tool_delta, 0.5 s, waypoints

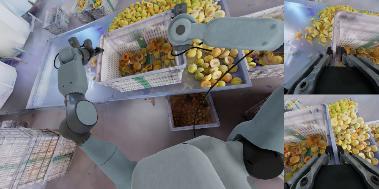R 10 536 507, -2 75 66, 99 9 -7, 16. L -511 533 558, -1 73 69, 99 -9 11, 15. Camera 1234, -34 89 31, 93 36 0

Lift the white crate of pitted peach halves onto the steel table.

R495497516502501502484 L500510519498501502485
